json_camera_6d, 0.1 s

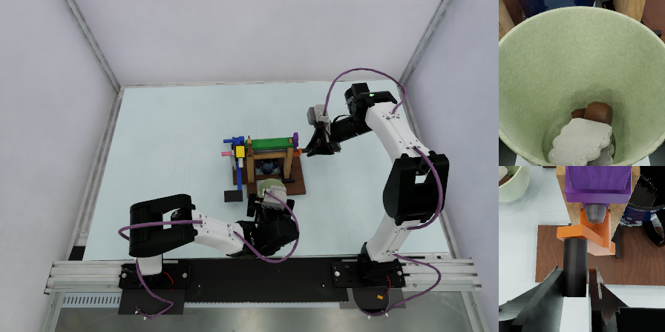R 175 -46 925, -84 32 43, -7 -86 50, 13. L 63 101 963, 14 -72 68, 99 15 -5, 74. Camera 961, -3 -50 -87
{"right": {"position": [0.175, -0.046, 0.925], "rotation": [-0.535, -0.391, -0.749, -0.071, -0.863, 0.501], "gripper": 0.013}, "left": {"position": [0.063, 0.101, 0.963], "rotation": [0.071, -0.680, -0.730, 0.987, 0.154, -0.047], "gripper": 0.074}}

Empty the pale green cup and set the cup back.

{"right": {"position": [0.175, -0.046, 0.925], "rotation": [-0.535, -0.391, -0.749, -0.071, -0.863, 0.501], "gripper": 0.000}, "left": {"position": [0.056, 0.102, 0.935], "rotation": [-0.030, -0.695, -0.718, 0.990, 0.076, -0.115], "gripper": 0.050}}
